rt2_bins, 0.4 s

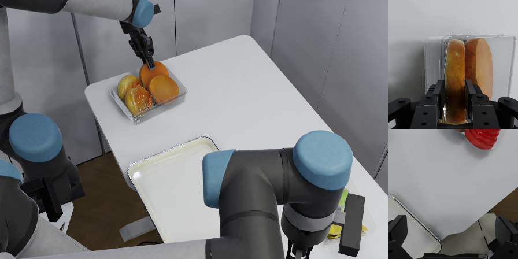R 333 -300 339, 3 -1 -100, -68 -73 -1, 85. L 385 520 81, 8 -59 -80, 13 -79 60, 20. Camera 1 -580 1157, 28 57 -77, 90 -44 0

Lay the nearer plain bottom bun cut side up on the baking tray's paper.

0 128 128 128 128 128 128 0 124 153 169 128 128 128 194
